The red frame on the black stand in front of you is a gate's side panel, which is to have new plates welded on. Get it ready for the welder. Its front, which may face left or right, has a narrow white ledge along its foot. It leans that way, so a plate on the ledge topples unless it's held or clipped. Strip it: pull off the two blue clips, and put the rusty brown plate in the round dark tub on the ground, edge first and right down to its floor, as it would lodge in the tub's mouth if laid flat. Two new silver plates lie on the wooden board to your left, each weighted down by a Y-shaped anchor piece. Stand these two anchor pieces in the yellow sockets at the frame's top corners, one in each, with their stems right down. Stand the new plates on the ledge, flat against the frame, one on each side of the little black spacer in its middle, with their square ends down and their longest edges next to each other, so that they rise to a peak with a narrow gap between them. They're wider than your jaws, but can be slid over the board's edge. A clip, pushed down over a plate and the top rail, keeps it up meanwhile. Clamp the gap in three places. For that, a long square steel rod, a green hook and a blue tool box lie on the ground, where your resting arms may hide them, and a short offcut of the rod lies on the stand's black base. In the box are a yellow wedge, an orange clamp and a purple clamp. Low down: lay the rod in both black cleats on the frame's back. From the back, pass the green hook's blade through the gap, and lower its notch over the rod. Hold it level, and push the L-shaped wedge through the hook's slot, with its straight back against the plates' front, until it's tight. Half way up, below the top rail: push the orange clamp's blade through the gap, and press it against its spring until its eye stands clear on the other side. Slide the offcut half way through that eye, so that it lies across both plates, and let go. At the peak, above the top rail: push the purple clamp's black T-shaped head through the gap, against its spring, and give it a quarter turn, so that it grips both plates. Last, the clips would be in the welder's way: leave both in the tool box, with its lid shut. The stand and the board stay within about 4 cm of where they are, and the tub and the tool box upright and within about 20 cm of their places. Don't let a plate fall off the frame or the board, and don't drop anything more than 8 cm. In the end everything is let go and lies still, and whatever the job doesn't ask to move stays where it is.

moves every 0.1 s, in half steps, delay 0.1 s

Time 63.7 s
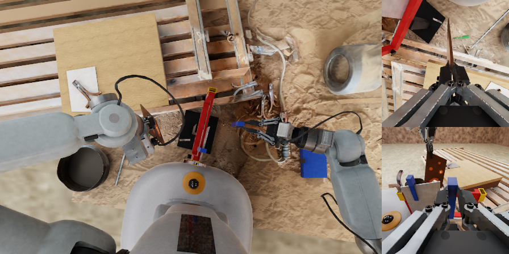C585 R535681271405520523524499597014e624657165 L460693267507600505410509457004e377581239

L475528487495488495497
L475524489497488497497
L460532486497484495497
L450542476494480493497
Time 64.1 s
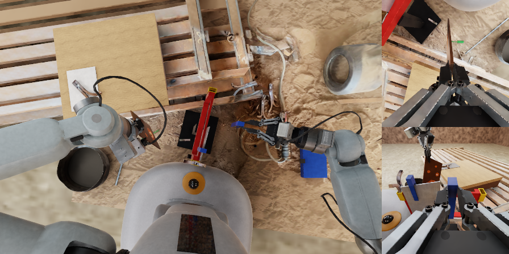C585 R535681271405520523524499597014e624657165 L452700264510600501416509447004e369590230

L475524487497488495497
L477522487499488496497
L460528486501484496497
L453536473497482495497
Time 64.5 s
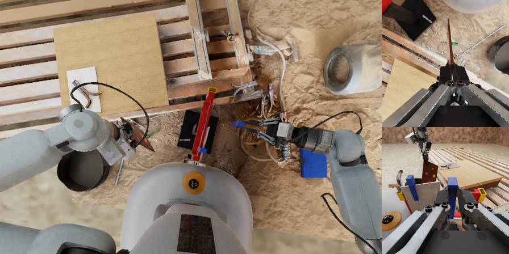C585 R535681271405520523524499597014e624657165 L442707260511599500423509437004e362606215

L481520486499490496497
L477518489503488495497
L458524484505484497497
L458530474503480495497e516572382
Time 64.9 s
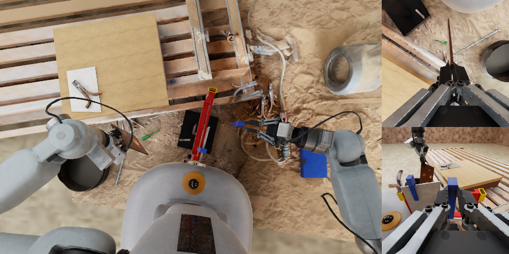C585 R535681271405520523524499597014e624657165 L434713255513599501429510430004e360627194

L450526478505482497497e517520396
L445526473506484499497
L447528470506484501497
L447524470507484503497e527486404
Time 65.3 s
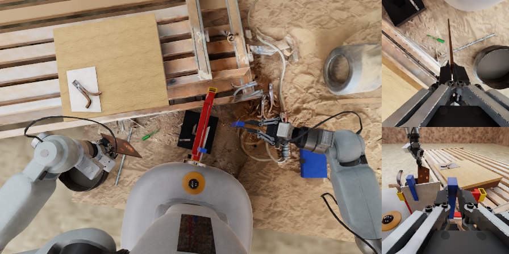C585 R535681271405520523524499597014e624657165 L423719249513599505438512422004e366636170

L447522470509484502497e528464410
L442520469511484502497
L468510482506490501497
L468510482507492503497e523472452
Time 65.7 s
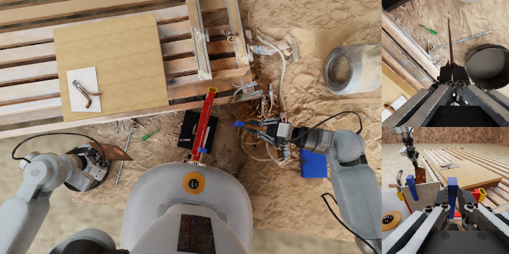C585 R535681271405520523524499597014e624657165 L413724243511599511447515417004e373633151

L452514477513490503497e538466429
L441518462511486506497
L463508479507490505497
L465506479509492504497
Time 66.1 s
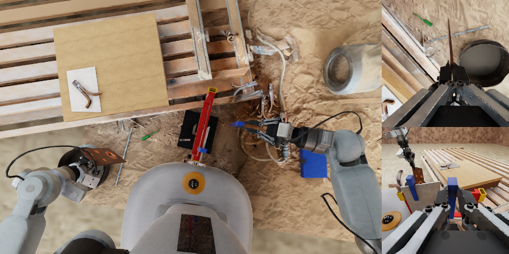C585 R535681271405520523524499597014e624657165 L404727237507598517452519414004e382629138

L452510476515490505497
L440514460514486507497
L460508478509490504497
L462508475509492504497
